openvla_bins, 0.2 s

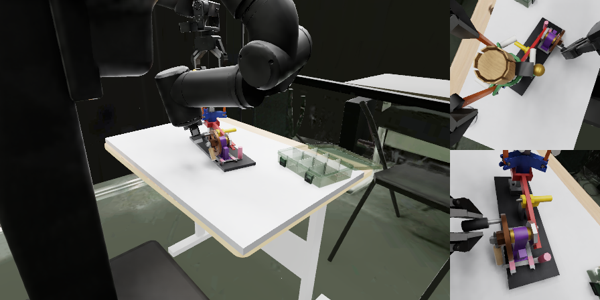R -88 -44 888, 14 59 79, 29 74 -61, 21. L -55 -280 1029, 4 95 31, -85 -13 50, 98. Camera 402, 0 -92 -40

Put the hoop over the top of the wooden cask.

128 128 128 128 129 128 0 129 128 125 128 128 127 234
